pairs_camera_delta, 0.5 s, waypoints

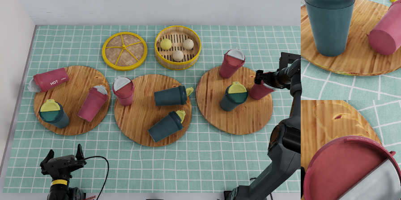R 484 -76 937, 8 3 100, 98 19 -9, 99. L -317 190 863, -13 -68 72, 98 -19 0, 100. Camera 969, -1 -39 -92

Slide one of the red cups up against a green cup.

R: position x=-3 y=+1 z=+3 rotation rx=+0.0 ry=+0.1 rz=-0.3 grip=+1 | L: position x=+0 y=+0 z=+0 rotation rx=+0.0 ry=+0.1 rz=+0.0
